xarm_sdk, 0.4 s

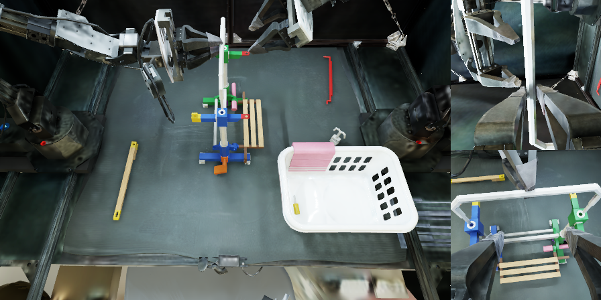R 55 -49 324, 6 79 -61, 100 -7 0, 59. L 57 24 303, -1 -100 1, 0 -1 -100, 8. Camera -399 -5 674, 50 2 -87, 1 -100 -2
right.set_servo_cartesian([55.1, -48.7, 323.6, 179.6, -52.4, 86.2])
right.set_gripper_position(846)
left.set_servo_cartesian([57.2, 24.1, 303.4, -89.7, -0.2, 179.6])
left.set_gripper_position(120)

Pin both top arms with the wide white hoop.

right.set_servo_cartesian([55.2, -48.8, 323.5, 179.6, -52.3, 86.2])
right.set_gripper_position(850)
left.set_servo_cartesian([56.8, 24.2, 296.9, -89.6, -0.1, 179.5])
left.set_gripper_position(0)
